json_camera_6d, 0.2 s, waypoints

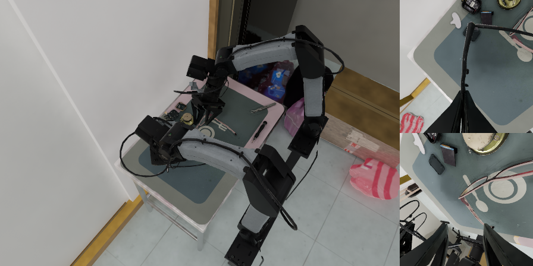R 5 -42 1042, -31 84 44, 81 -1 58, 46. L -108 72 943, -18 20 96, 98 -9 20, 5. Camera 970, 0 -52 -86
{"right": {"position": [0.005, -0.042, 1.042], "rotation": [-0.492, -0.537, 0.685, 0.814, -0.006, 0.581], "gripper": 0.046}, "left": {"position": [-0.108, 0.072, 0.943], "rotation": [-0.126, -0.976, 0.176, 0.975, -0.089, 0.203], "gripper": 0.005}}

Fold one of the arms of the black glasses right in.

{"right": {"position": [-0.017, -0.037, 1.023], "rotation": [-0.466, -0.453, 0.760, 0.812, 0.121, 0.570], "gripper": 0.047}, "left": {"position": [-0.108, 0.072, 0.943], "rotation": [-0.127, -0.976, 0.176, 0.975, -0.090, 0.202], "gripper": 0.000}}
